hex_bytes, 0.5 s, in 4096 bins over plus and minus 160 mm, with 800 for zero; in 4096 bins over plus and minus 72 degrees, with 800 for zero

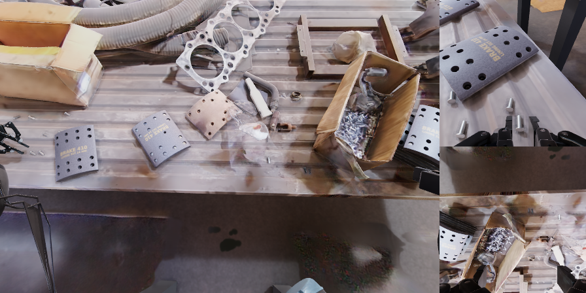R 374 398 107, 4 87 50, -100 0 7, 88. L -767 800 327, 61 74 -28, -41 0 -91, 24. Camera 838, -2 93 38, 100 2 0

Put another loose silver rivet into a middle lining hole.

8008008008008008000007F37FD82B800800800BA6
